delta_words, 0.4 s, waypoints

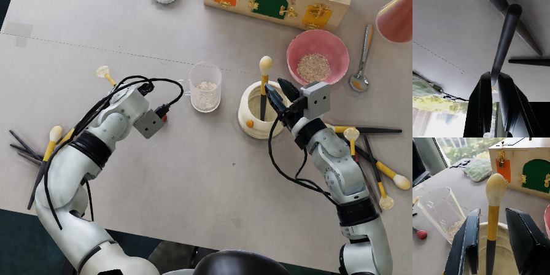R 131 765 301, -52 18 83, 84 27 47, 24. L -173 849 313, -23 87 43, -74 13 -66, 7. Camera 908, 0 97 25, 100 0 0

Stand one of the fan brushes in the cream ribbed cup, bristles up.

R right 6 up 4 near 10 tipaway 0 L right 1 up 12 near 1 tipaway 3 cw 2 tipright 1 close 7
